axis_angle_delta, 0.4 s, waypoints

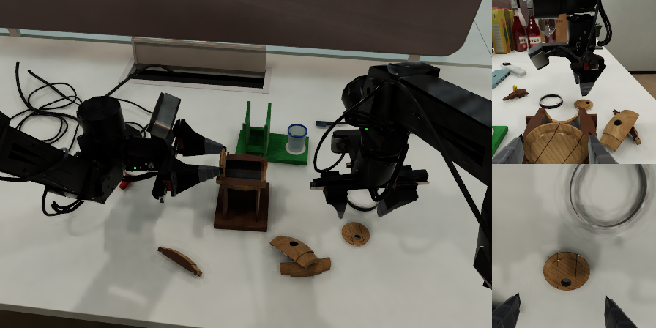R 398 -189 57, 0 0 -100, 17 -99 0, 60. L 429 43 118, 2 -100 0, -100 -2 0, 45. Camera -37 -53 611, 68 7 -73, 11 -99 0

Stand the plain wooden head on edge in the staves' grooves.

right position: 0.0 0.0 0.0; rotation: 0.14 0.02 -0.99 0.1; gripper: 5.9
left position: -0.2 0.0 -1.0; rotation: -0.17 0.75 0.64 0.7; gripper: 3.5
